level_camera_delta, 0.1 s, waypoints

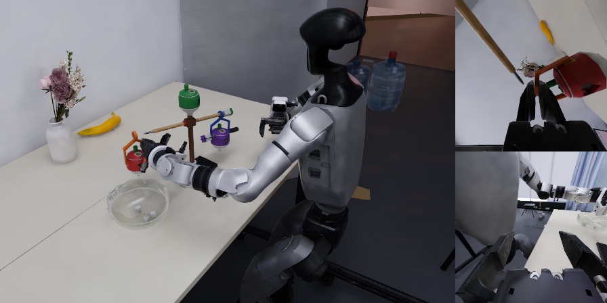R 148 584 1034, -16 1 -99, -99 0 16, 76. L -228 553 942, -58 1 81, -43 84 -32, 5. Camera 718, 0 52 85, 100 0 0

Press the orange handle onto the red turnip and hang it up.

R500500500501500500501 L506502505499499500495
